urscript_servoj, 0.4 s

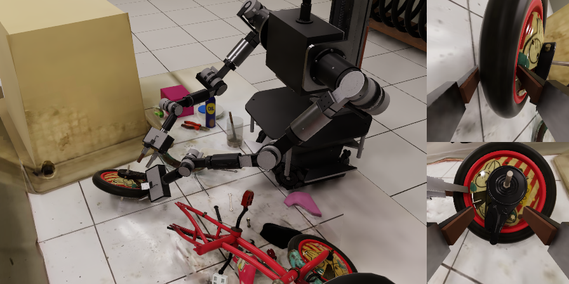R joints 136 -92 -120 -52 24 43 6, 704 -92 150, 69 37 -62, 36 -92 -15, 67. L joints -127 -106 134 -35 -20 23 -44, 757 56 105, 57 -50 -65, -5 -81 59, 48. Camera 952 1539 1373, -28 -78 -56, -94 34 0
servoj([2.3720, -1.6041, -2.0984, -0.9068, 0.4235, 0.7445, 0.0966]) # right
rq_move(26) # right
servoj([-2.2165, -1.8456, 2.3340, -0.6142, -0.3529, 0.4047, -0.7759]) # left
rq_move(89) # left

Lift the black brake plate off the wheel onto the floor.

servoj([2.3621, -1.6413, -2.0648, -0.8897, 0.3362, 0.7777, 0.2015]) # right
rq_move(24) # right
servoj([-2.2186, -1.8417, 2.3457, -0.6129, -0.3615, 0.4018, -0.7797]) # left
rq_move(234) # left
